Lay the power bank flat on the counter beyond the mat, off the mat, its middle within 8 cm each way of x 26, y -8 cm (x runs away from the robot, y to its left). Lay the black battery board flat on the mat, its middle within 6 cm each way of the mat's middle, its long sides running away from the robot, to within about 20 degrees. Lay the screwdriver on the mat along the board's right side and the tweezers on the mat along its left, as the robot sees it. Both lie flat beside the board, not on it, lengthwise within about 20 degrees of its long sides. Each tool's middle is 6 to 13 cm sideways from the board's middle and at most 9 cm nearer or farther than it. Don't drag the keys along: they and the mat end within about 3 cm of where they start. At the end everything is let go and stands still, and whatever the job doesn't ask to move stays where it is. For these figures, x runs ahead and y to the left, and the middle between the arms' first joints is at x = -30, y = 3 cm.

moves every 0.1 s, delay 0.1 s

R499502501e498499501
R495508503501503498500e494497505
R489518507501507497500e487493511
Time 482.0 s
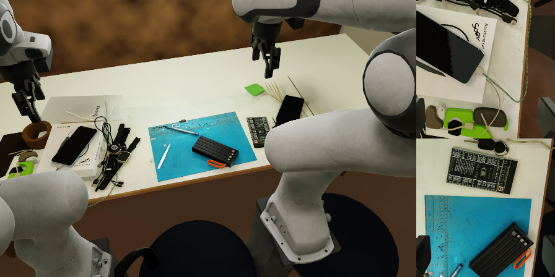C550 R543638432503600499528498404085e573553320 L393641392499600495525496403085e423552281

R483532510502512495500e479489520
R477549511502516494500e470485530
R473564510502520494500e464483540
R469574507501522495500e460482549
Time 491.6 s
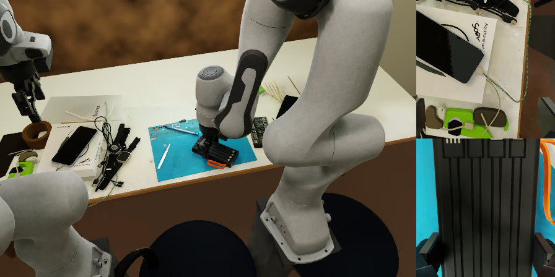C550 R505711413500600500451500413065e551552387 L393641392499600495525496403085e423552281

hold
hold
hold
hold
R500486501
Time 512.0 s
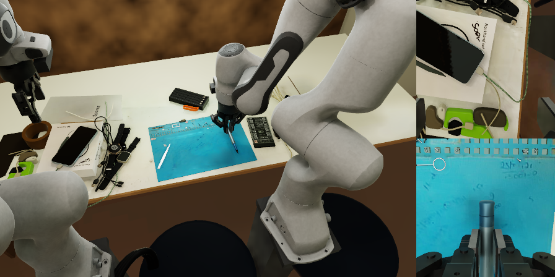C550 R523704432503600502597496526010e575552388 L393641392499600495525496403085e423552281

R486510506498501504490
R486510507499502503490
R487511508499503503490
R487511507499503503490
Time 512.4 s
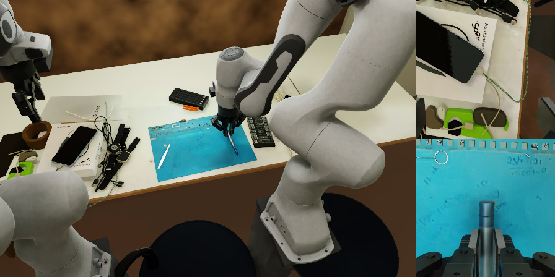C550 R523707432503600501596497528010e577554392 L393641392499600495525496403085e423552281

R487509507499503503490
R488507507499503503490
R488505507499503503490
R489504508499503503490
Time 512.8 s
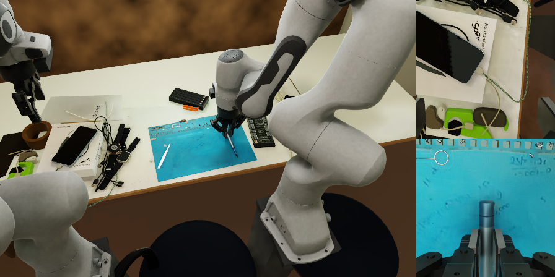C550 R522708431502600501596498527010e577555394 L393641392499600495525496403085e423552281

R489504508499503502490
R489504508499503502490
R490504506499502502490
R492504503
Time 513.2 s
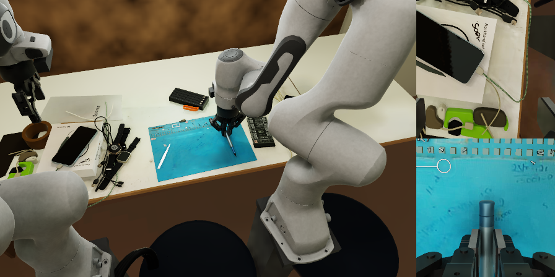C550 R521708433501600501597499526010e577556395 L393641392499600495525496403085e423552281

R496503500
R499502499
hold
R502499500
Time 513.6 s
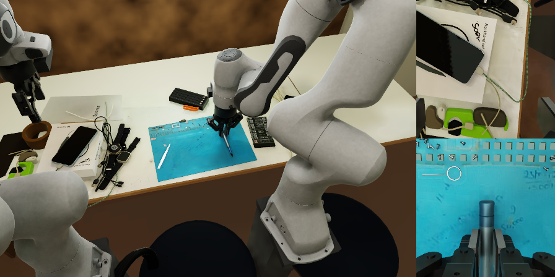C550 R519710433499600500597501525010e579559398 L393641392499600495525496403085e423552281

R503498500
R503498501
R503498501
R502498501
R502498501
R502498501
R502498501
R502498501
R502498501
R502498500
R502498500
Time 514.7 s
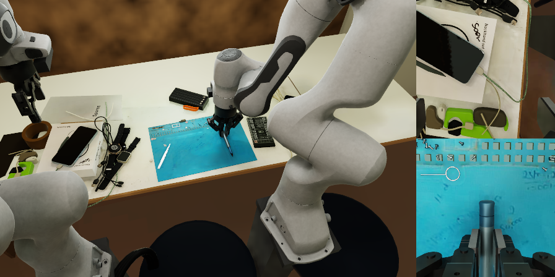C550 R519709434500600500597500525010e579559398 L393641392499600495525496403085e423552281

R501499499
R501500498
R501501497
R500501496
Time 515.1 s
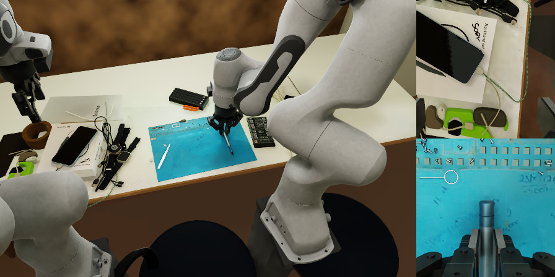C550 R519709434501600501597499525010e579558397 L393641392499600495525496403085e423552281

R500501496499500501522
R500501497499500501522
R500500499500501501522
R500500500500501501513
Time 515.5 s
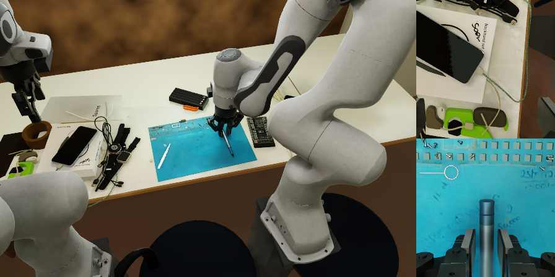C550 R520709433501600500597499526024e579558397 L393641392499600495525496403085e423552281

hold
hold
hold
hold
hold
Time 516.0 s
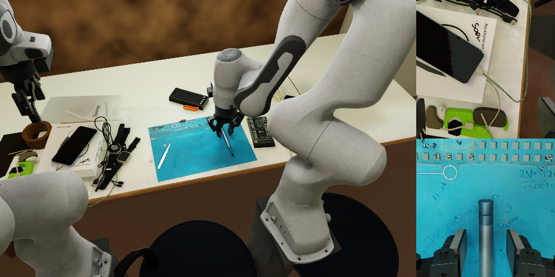C550 R520709433500600500597500525032e579558397 L393641392499600495525496403085e423552281

hold
hold
hold
R502487501
R505474502
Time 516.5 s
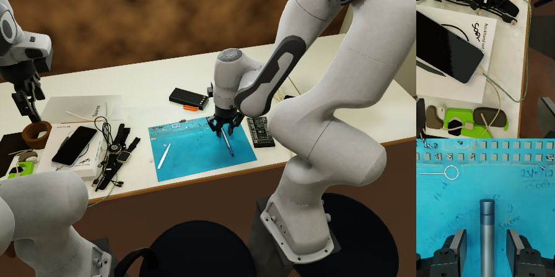C550 R519709433500600500597500524032e579557396 L393641392499600495525496403085e423552281

R517468507500501499515
R533468512500502498515
R542476512500502496515
R545486513499503497519
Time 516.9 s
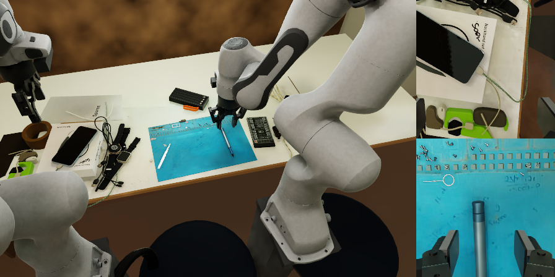C550 R523700436498600502598501521045e582553387 L393641392499600495525496403085e423552281

R543493514498504499516
R540496515497504500516
R539498516497504501521
R535499516498503501515
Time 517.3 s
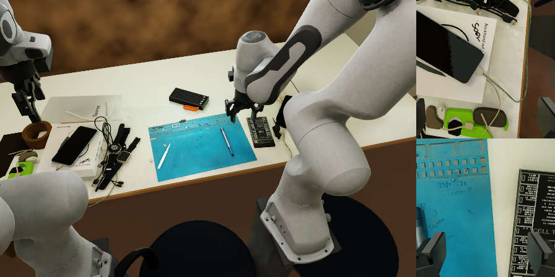C550 R538698441501600502599498515063e586552380 L393641392499600495525496403085e423552281

R531500517498503501515
R525500517498502502500e524509501
R518503516499501502507e521510507
R512506514499499502507
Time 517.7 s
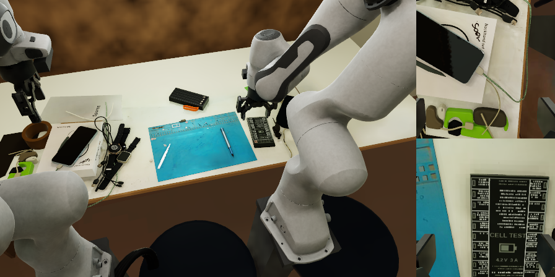C550 R550699444502600501600498509078e589552379 L393641392499600495525496403085e423552281

R506508511499498502507
R500508510499498503500
R496508510499498503500
R495507511499498504500
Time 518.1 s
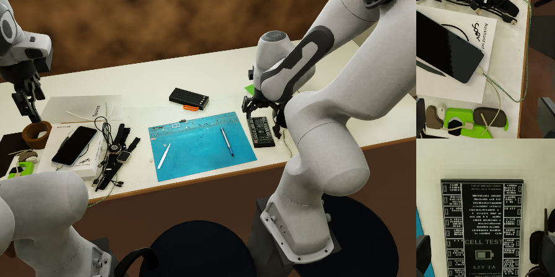C550 R554702445503600501600497508084e589553380 L393641392499600495525496403085e423552281

R495508511499498504500
R495508511499499504500
R493507510499499504500
R491505509499499504500
